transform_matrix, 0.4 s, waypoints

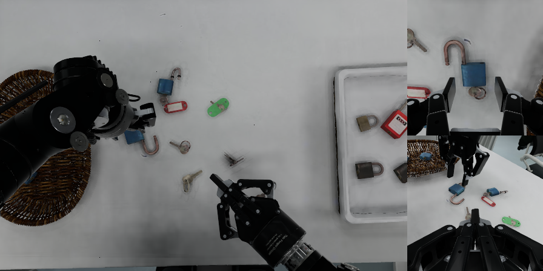R 303 -6 110, 65 68 -34, 75 -63 18, 0. L 396 167 46, -8 -2 -100, -25 97 0, 52. Camera 311 5 703, 12 2 -99, 1 -100 -2
right matrix: 0.093 0.754 0.650 0.303 0.376 -0.631 0.679 -0.006 0.922 0.182 -0.342 0.110; gripper: 0.000
left matrix: -0.965 -0.251 -0.081 0.396 -0.250 0.968 -0.021 0.167 0.084 0.000 -0.996 0.046; gripper: 0.052

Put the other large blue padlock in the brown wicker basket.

right matrix: 0.094 0.754 0.650 0.303 0.376 -0.631 0.678 -0.006 0.922 0.181 -0.343 0.110
left matrix: -0.965 -0.250 -0.084 0.393 -0.249 0.968 -0.019 0.168 0.086 0.002 -0.996 0.019; gripper: 0.053
